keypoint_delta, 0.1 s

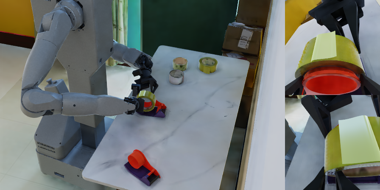R -30 1340 1638, 15 58 80, 98 1 -19, 15. L 15 1323 1693, -1 33 -94, -87 46 17, 78. Base. Head 0 54. Camera 1408, 0 62 79, 100 0 0

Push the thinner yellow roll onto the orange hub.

R501498504513499498485499503 L500498500508496498491505501 B500500500
